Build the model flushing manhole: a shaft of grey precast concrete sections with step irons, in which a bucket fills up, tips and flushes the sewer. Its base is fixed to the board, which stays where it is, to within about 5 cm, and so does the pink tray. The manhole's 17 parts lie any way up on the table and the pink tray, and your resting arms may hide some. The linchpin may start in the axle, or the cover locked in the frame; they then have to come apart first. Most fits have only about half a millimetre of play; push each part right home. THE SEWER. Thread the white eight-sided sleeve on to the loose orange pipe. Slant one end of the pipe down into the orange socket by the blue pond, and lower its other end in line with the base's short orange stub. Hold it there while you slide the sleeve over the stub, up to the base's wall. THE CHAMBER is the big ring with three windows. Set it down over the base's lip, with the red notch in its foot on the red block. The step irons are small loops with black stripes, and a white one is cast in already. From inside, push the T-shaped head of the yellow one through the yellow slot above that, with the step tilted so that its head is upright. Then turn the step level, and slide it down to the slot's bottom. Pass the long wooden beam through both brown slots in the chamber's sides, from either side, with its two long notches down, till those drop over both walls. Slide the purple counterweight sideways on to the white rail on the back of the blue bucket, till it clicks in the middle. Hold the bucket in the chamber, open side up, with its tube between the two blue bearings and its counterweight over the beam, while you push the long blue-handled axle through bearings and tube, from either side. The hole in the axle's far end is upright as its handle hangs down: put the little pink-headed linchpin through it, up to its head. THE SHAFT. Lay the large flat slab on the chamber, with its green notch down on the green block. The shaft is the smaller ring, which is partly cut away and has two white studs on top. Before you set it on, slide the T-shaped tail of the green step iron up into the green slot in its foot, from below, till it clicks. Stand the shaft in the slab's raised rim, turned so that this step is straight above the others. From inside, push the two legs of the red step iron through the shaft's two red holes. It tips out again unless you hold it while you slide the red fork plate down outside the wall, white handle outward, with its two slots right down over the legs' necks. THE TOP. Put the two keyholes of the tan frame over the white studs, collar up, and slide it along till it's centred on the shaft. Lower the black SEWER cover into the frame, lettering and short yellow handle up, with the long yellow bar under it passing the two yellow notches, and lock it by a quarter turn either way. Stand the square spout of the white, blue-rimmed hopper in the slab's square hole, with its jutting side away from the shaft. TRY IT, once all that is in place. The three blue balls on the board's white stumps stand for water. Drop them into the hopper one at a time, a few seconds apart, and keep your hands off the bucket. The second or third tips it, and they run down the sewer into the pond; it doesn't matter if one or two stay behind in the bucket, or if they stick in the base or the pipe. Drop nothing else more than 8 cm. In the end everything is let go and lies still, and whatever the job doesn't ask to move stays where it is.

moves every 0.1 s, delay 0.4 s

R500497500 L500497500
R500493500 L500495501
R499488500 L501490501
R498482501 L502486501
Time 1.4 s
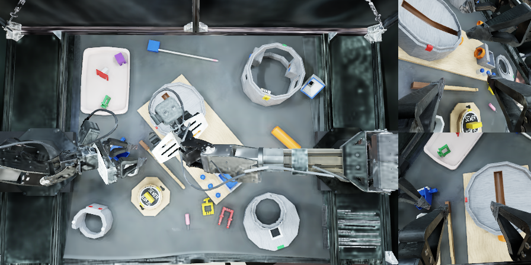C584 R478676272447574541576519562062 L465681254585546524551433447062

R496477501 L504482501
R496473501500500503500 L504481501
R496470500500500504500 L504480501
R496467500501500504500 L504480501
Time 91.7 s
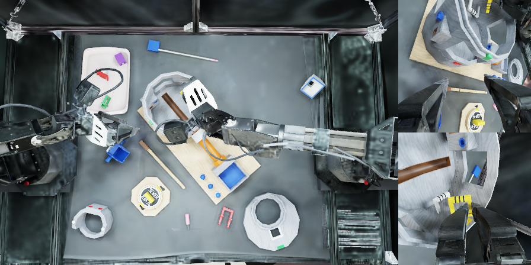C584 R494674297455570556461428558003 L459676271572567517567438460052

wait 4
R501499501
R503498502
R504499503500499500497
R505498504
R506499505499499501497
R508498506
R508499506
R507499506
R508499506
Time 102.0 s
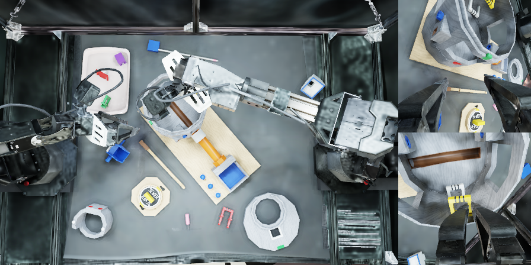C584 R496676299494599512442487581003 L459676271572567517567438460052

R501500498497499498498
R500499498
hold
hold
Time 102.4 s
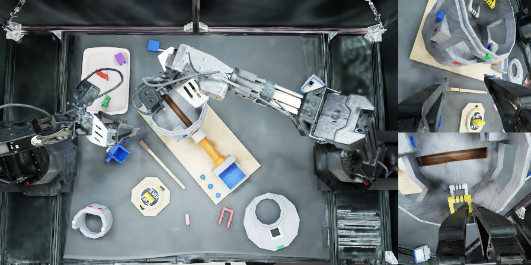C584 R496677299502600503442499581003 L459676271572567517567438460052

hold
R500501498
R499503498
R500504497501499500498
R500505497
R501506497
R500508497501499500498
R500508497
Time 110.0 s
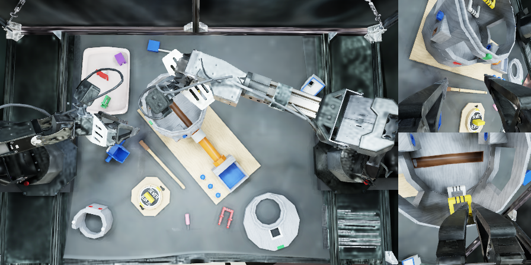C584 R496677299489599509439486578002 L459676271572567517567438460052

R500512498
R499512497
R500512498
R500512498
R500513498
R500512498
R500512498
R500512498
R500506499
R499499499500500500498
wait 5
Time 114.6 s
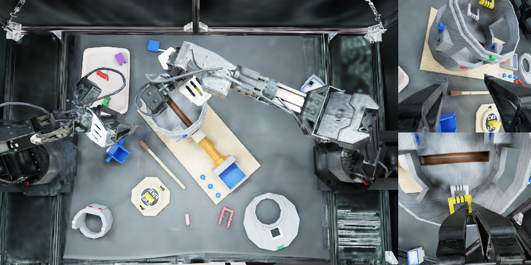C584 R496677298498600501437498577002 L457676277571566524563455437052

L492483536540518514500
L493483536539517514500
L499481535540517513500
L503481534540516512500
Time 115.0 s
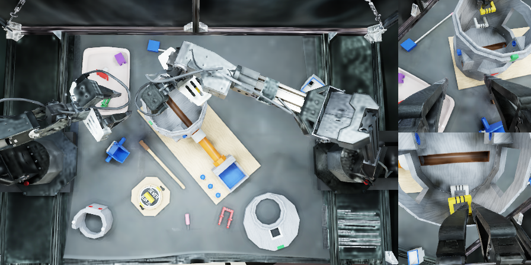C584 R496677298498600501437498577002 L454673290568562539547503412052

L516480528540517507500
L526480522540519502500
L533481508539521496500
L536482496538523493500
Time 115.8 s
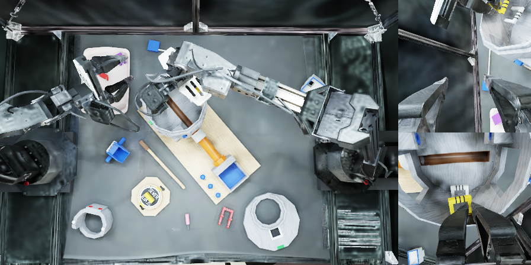C584 R496677298498600501437498577002 L464660307582524552504588453052

L504495484507509493500
L500498493502504497500
L498500499
L498501500
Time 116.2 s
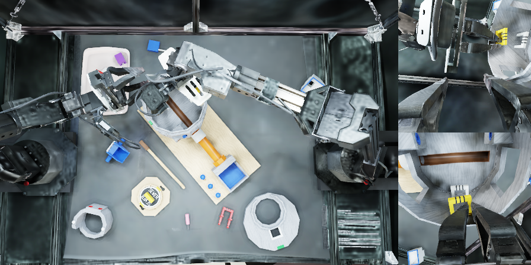C584 R496677298498600501437498577002 L473655297595497532508598484052

L497502500
L498501500
L498501500
hold
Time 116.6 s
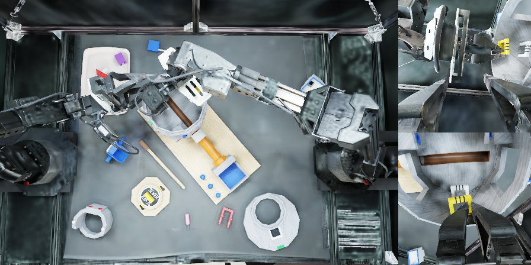C584 R496677298498600501437498577002 L474654296596494528510599486052

hold
hold
hold
hold
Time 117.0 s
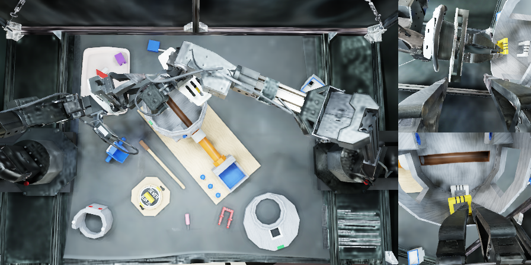C584 R496677298498600501437498577002 L473654296596495528510599486052

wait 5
R500500499502500501498
R500500499503500503498
R500500499505500503498
R501502499506500503498
R502504499506500502498
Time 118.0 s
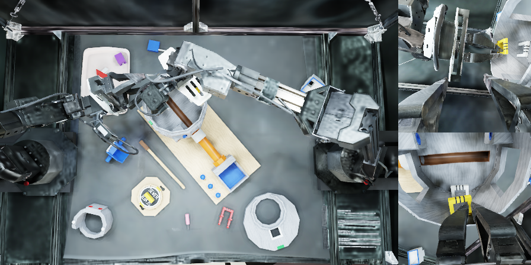C584 R496677298497600501437497578002 L473654296596494528510598485052

R501506497505499502498
R501507498505499502498
R501507497505500502498
R501507497505500502498
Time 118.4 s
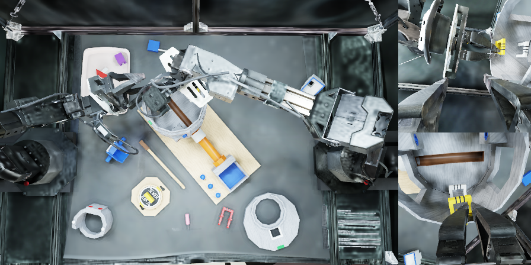C584 R496675299491599508437488577002 L473654296596494528510598485052

R501507497505500502498
R501508497503500501498
R501508497
R501509497
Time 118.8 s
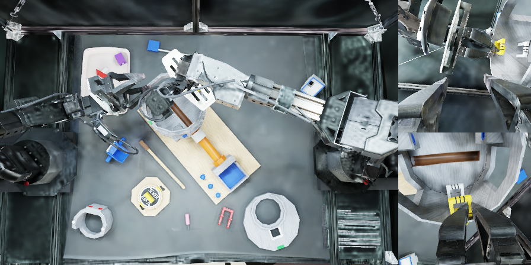C584 R496674299487598515438480576002 L473654296596494528510598485052

R501508497
R501509497
R501508497
R501506498
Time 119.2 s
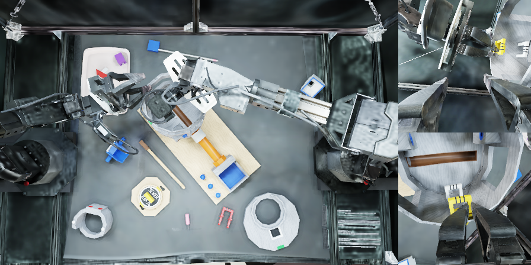C584 R496674299484597517438477575002 L473654296596494528510598485052

R501505499
R500504498
R500504499
R500504499
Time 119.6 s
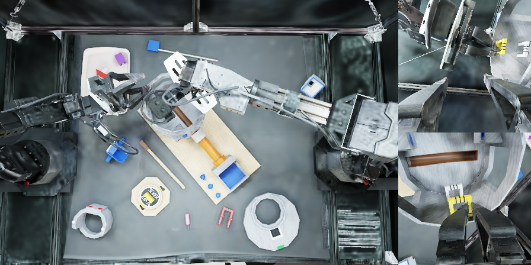C584 R496675299485597518438477575002 L473654296596494528510598485052

R500504499
R500504499
R500503499
R500503499
R500503499
R500503499
R500503499
R500503499
R500502499
R500501499
R500502500
R499503499
R500503500500499501498
R500503500
R500503500
R500504500
R500505500
R500506500
R500506500
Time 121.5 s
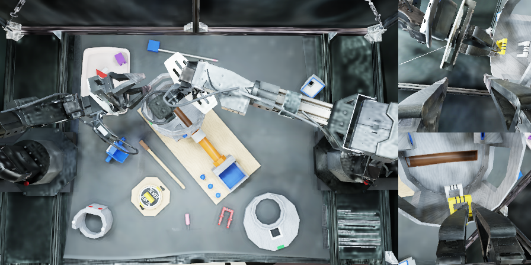C584 R496675299484597518438476575002 L473654296596494528510598485052

R500506500
R500506500
R500505500
R500505500
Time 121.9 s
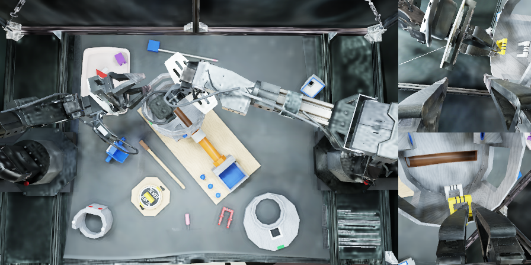C584 R496675299483597518439475575002 L473654296596494528510598485052

R500505500
R500505500
R500505500
R500505500
R500505500
R500505500
R500505500
R500505500
R500505500
R500503499
R500500499499500501498
R500500498
R500501498499500502498
R501501498
R501502498498500502498
R501503498
R501503498
hold
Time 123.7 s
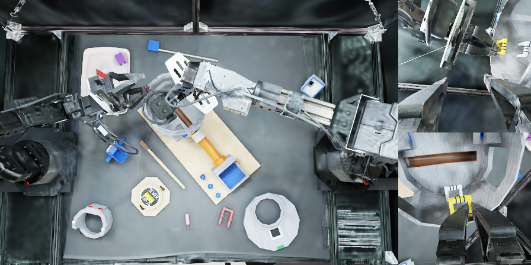C584 R496675299481597518439474575002 L473654296596494528510598485052

R500499500
R500500500
hold
hold
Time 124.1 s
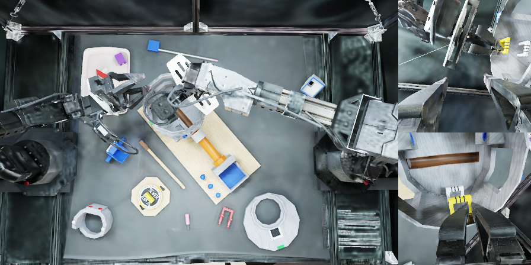C584 R496677298481597517439475575002 L473654296596494528510598485052

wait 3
R499500500500499502498
R499500500501499503498
R499501500
R499502500
R499503500
R499503500
R499505500
R499505500
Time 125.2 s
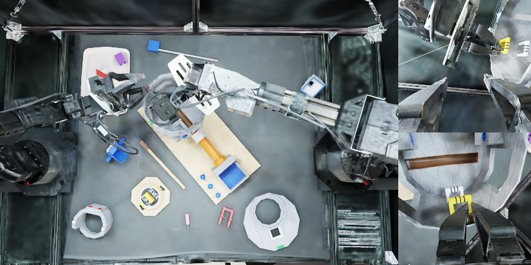C584 R496677298479596518439473575002 L473654296596494528510598485052

R499505500
R499505500
R499505500
R499505500
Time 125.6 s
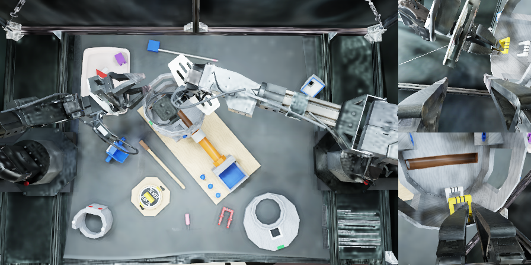C584 R496677298479596518439472575002 L473654296596494528510598485052

R499505500
R499505500
R499506500
R500505500
R500505500
R499505500
R499505500
R499505500
R499505500
R499505500
R499503500500499501498
R500500499
R499501500
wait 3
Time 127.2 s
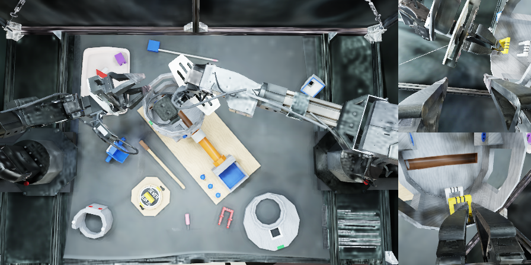C584 R496677298478596518439472574002 L473654296596494528510598485052

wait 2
R499502500
hold
R499502500
R499502500
R499502500
R499502500
R499502500
R499502500
R499502500
R499502500
R499502500
R499502500
R499502500
R499502500
R499502500
R499502500
R499501500
R499500500498499498498
R499501500497499497498
R498501500496499497498
R499501501497500499498
R498501500
R498501501
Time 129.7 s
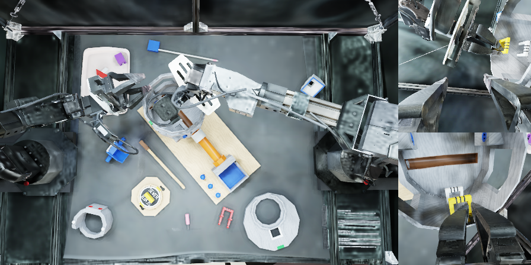C584 R496677298479596517438473574002 L473654296596494528510598485052

R498501501
R498501501
R498501501
R498501501
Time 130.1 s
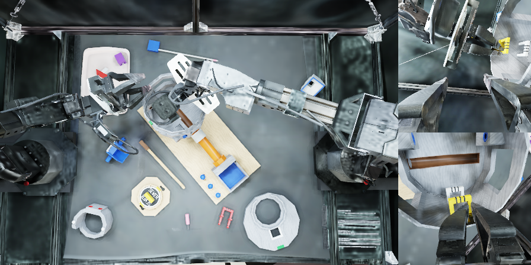C584 R496677298480597515438476575002 L473654296596494528510598485052

R498502501
R498502501
R498502501
R498501501
R498501501
R498501501
R498502501
R498501501
R498501501
R498501501
R498502501
R498502501
R498501501
R499500500
R499500500499500499498
hold
R499500500498499499498
R499500501
R498500501
R498500501498499499498
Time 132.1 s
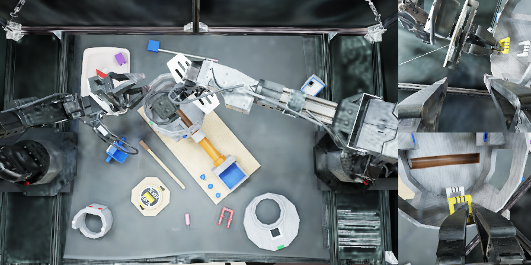C584 R496677298481597515438476575002 L473654296596494528510598485052

R498500501
R498500501
R498499501
R498500501
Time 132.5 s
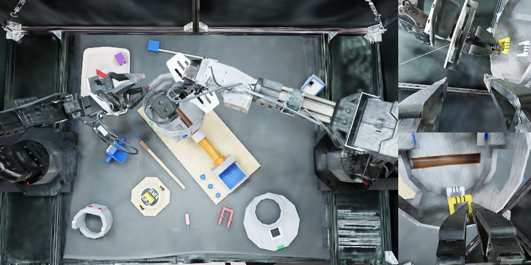C584 R496677298482597513437478575002 L473654296596494528510598485052

R498499501
R498499501
R498499501
R498500501
R498500501
R498500501
R498500501
R498500501
R498500501
R498500501
R499500501
R500499500
R499499500
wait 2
R499499501
R498499501
R498499501
R498499501
R498498501
R498498501
R498498501
R498499501
R498498501
R498499501
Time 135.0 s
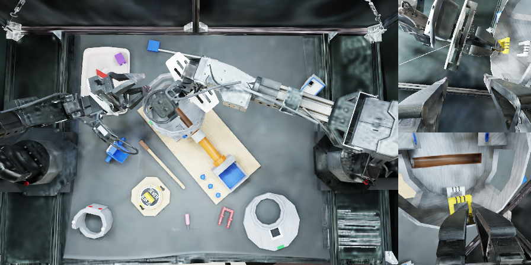C584 R496677298483598513437479575002 L473654296596494528510598485052

R498498501
R498499501
R498499501
R498498501
R498498502
R498498502
R499499501
R499499500
R499498500
R499498500
R499498500
R499498501
R498497501
R498497501500499500498
R498498501
R498498501
R498497501
R498497501
R498497501
R498497501
R498497501
R499498501
R499498501
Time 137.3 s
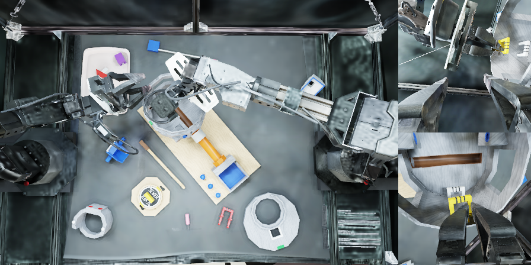C584 R496677298483598512437480575002 L473654296596494528510598485053

R498497501
R499498501
R499498501
hold
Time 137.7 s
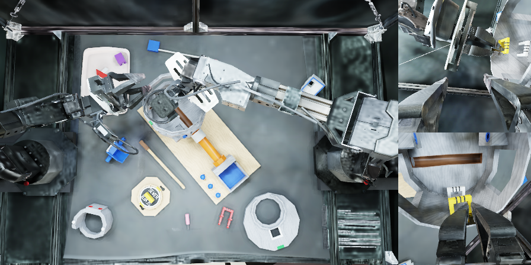C584 R496677298483598512436480574002 L473654296596494528510598485053

R499498501
hold
R500499500500501500514
R499499501500500500510
R500498500500500500506
R500498500
R501498500
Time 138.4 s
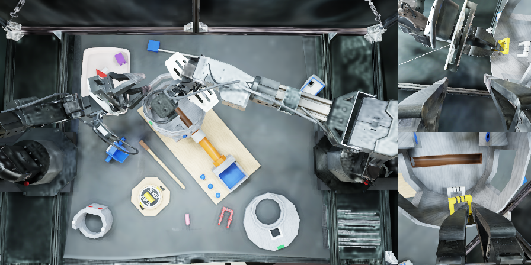C584 R496677298483598512436480574005 L473654296596494528510598485053

R501498500
hold
hold
R501498500
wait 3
R500497499
R500494498
R501490498
R501486498
R500487497497500497530
R499488496494501494530
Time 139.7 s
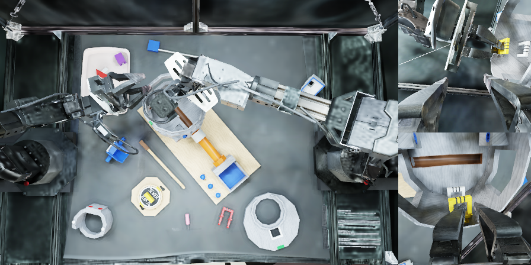C584 R496677298484598512436481574011 L473654296596494528510598485053

R500498493491501489518
R500505493490501486500
R502506494491501488500
R503506495492501490500
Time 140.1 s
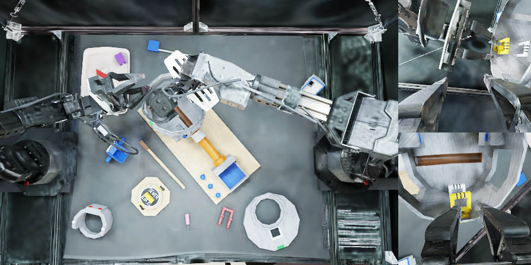C584 R496672297487599509435485575038 L473654296596494528510598485053

R502504498495501494500
R501504500497501497500
R501503502
R501503502
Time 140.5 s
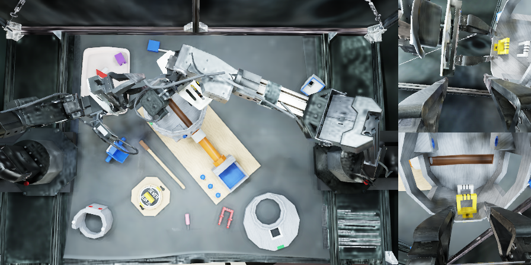C584 R497673294501600499434501576041 L473654296596494528510598485053

R501504502
R501504502
R500503502
R500502501
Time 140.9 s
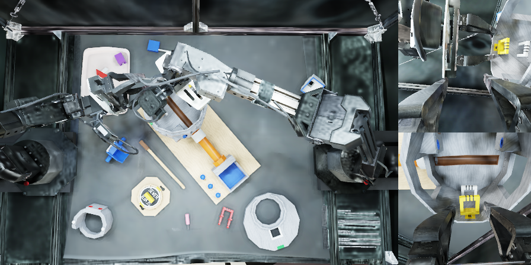C584 R497673294503600497435504576041 L473654296596494528510598485053

hold
hold
hold
R500503499
R500505499501499501500
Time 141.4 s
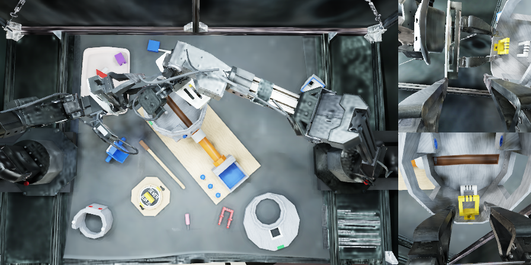C584 R497674294504600497435505576041 L473654296596494528510598485053

R501507499
R502506499
R502503499502500501500
R502501498
R502497498
R502494497
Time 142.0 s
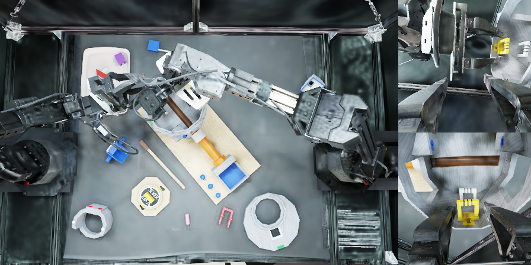C584 R496678295504600497436505576041 L473654296596494528510598485053

R502493497
R502492497
R501492497
R501492497
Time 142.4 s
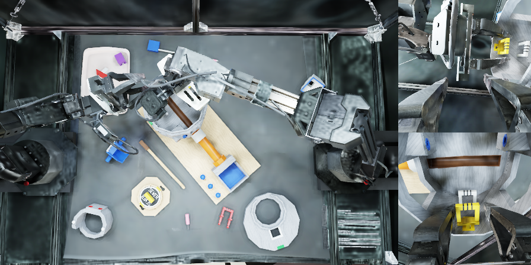C584 R497680295503600498436504577041 L473654296596494528510598485053

R501494498
R501497497
R500499498
R500499498
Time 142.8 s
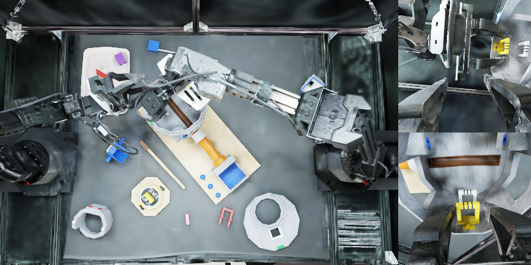C584 R497679295503600498436503577041 L473654296596494528510598485053

hold
hold
hold
R499501500501499500500
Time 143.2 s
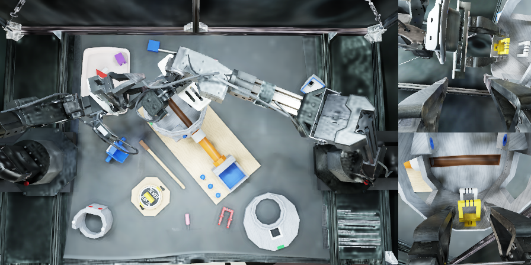C584 R497678294502600498435503576041 L473654296596494528510598485053

R499500501502499501500
hold
hold
hold
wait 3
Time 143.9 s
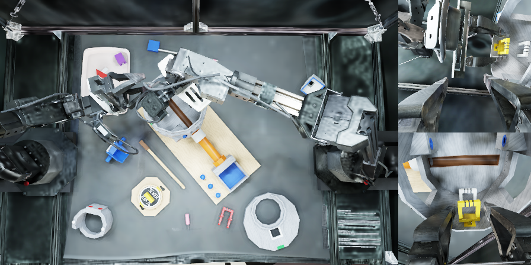C584 R497678294502600500435501576041 L473654296596494528510598485053

R500500500500500500460
R500500500500500500460
R500500500500500500467
R500500500500500500467
R500500500500500500467
hold
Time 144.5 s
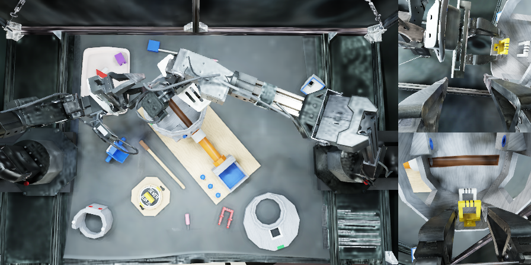C584 R497678294501600500435501576033 L473654296596494528510598485053

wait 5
R500501500
hold
R500502500501500500490
R500502500
R500502499
R500502500
R500503500501500500490
hold
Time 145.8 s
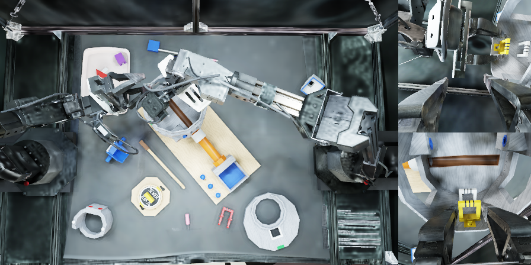C584 R497678294502600501435501576033 L473654296596494528510598485053

R499502499
hold
hold
hold
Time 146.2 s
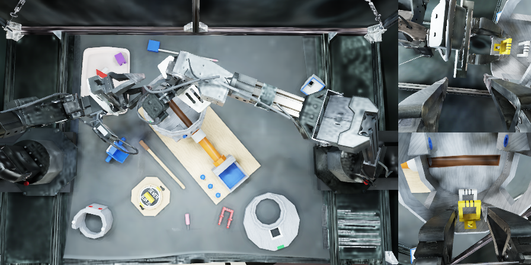C584 R497679294502600501435500576033 L473654296596494528510598485053

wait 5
R500501500
R500502500
R500503499
R500504500
R501503501
R500503500
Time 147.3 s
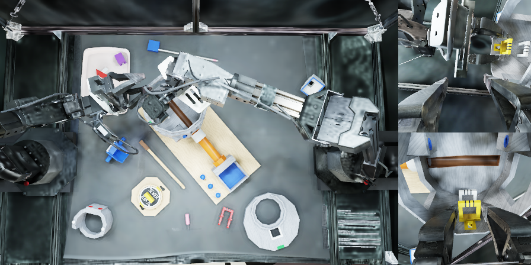C584 R497679294501600502435499576033 L473654296596494528510598485053

R500503500
R500503500
R500503501
R500503501
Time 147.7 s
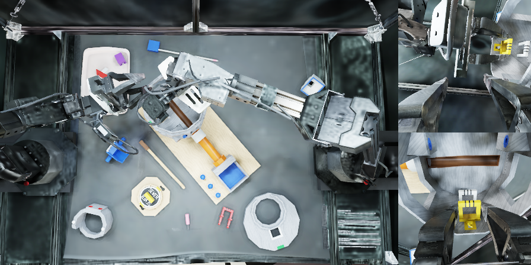C584 R497679294501600502435499576033 L473654296596494528510598485053

R500503500
R500502500
R500502500
R500502500
R500502500
R500502500
R501502500
R501502500500500500514
R500502500500500500507
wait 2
R500498500
R500497500
R500498500
R500498501
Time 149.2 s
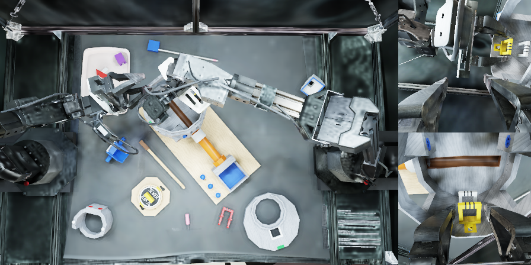C584 R497681294502600502435500576040 L473654296596494528510598485053

R500498501
R499498500
R499498500
hold
R499498500
R499498500
R499498500
R499498501
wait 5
R500497500
R500493501
R500487500
R500484500
R503475499501500502500
R505467499501500503500
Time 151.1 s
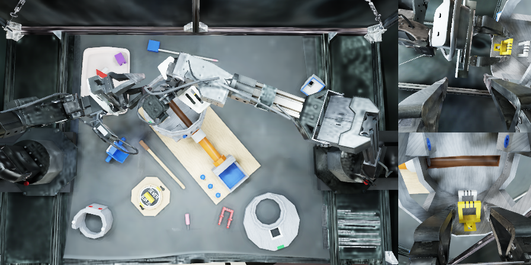C584 R497679295501600502435499576040 L473654296596494528510598485053

R514449495504500509500
R521435491506500515500
R531433487507500517500 L508490502501500499500
R537440486506499517500 L517481503502501499500
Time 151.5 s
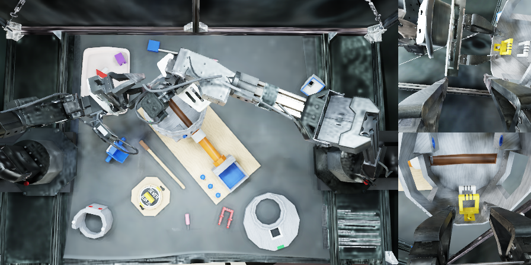C584 R497673294500600502435499576040 L473654296596494528510598485053

R542449483506499516500 L530460504503501497500
R544455483506500516500 L538445504504502496500
R548463482506500516500 L540433500504502494500
R549470482506500516500 L538427497503501493500
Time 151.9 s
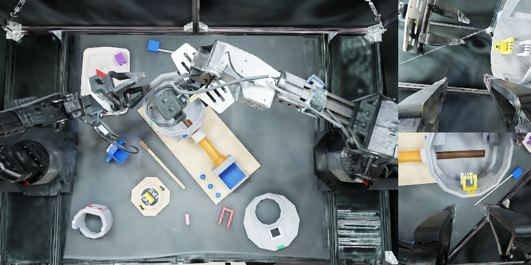C584 R506649291481598509436480575040 L475653297596494529510599486053

R550479481506500516500 L534423491501501493500
R550486481506500516500 L530420488500502492500
R548494482506499515500 L533434482493501498477
R545501484505500513500 L538449478487501503477
